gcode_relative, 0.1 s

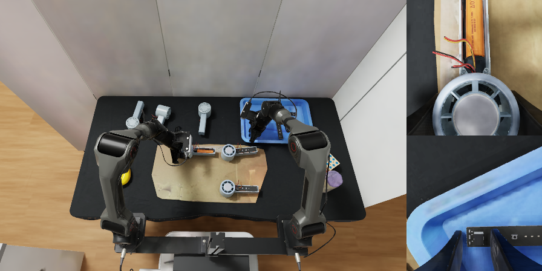R 421 -187 22, 5 14 -99, 91 -41 -1, 23. L 323 109 32, 0 -51 -86, -100 2 -1, 59. Camera -110 30 1013, 46 1 -89, 2 -100 0

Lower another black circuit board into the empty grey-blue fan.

T1 G91 G1 X0.0 Y0.0 Z0.0 A0.0 B0.0 C0.0 S24.0
T2 G91 G1 X0.0 Y0.0 Z0.0 A0.0 B0.0 C0.0 S17.8
